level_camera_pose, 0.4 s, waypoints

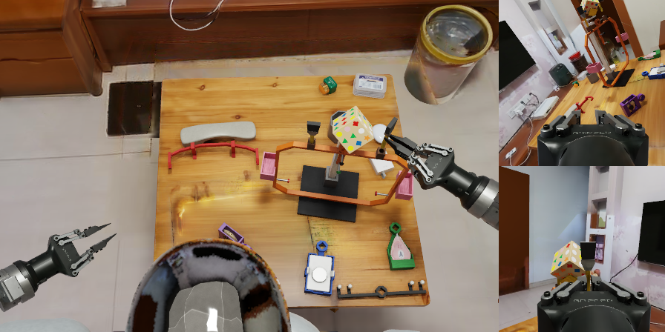R 272 922 506, -78 2 63, 63 -5 78, 7. L -292 1075 372, 73 30 61, 44 47 -76, 23. Camera 1318, 0 90 44, 100 0 0
R568730377422502563563495578007 L427769343573530561544547424023

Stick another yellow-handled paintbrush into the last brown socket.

R569733378422504563563496578000 L427769343573530561544547424024
